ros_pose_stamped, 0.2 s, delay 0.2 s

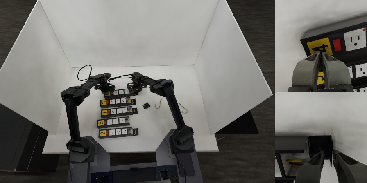R 440 -69 23, -1 -1 -100, 1 -100 1, 12. L 426 171 56, -3 0 -100, -25 -97 0, 0. Camera -155 -35 1071, 49 -3 -87, -10 -99 -2
right_pose: {position: {x: 0.4398, y: -0.0691, z: 0.0226}, orientation: {x: 1.000, y: 0.003, z: -0.003, w: 0.003}}
right_gripper: {position: 0.0124}
left_pose: {position: {x: 0.4259, y: 0.1711, z: 0.0564}, orientation: {x: 0.992, y: -0.127, z: -0.015, w: 0.001}}
left_gripper: {position: 0.0000}

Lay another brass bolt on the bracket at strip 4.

right_pose: {position: {x: 0.4375, y: -0.0851, z: 0.0479}, orientation: {x: 1.000, y: 0.017, z: -0.009, w: 0.006}}
right_gripper: {position: 0.0214}
left_pose: {position: {x: 0.4284, y: 0.1703, z: 0.0554}, orientation: {x: 0.992, y: -0.127, z: -0.011, w: 0.001}}
